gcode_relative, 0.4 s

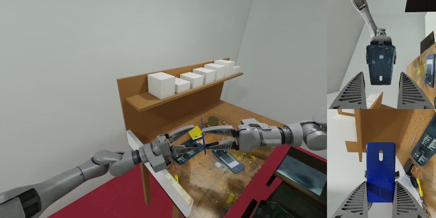R 456 -150 239, 21 94 -26, -5 -25 -97, 74. L 484 -102 223, 23 -95 23, -6 -25 -97, 98. Base. Camera 46 27 618, 87 0 -50, 0 -100 0

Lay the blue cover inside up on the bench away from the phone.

T1 G91 G1 X0.4 Y0.0 Z0.2 A0.0 B0.0 C0.0 S34.5
T2 G91 G1 X3.1 Y-17.2 Z6.3 A-0.2 B-0.1 C-0.1 S99.1
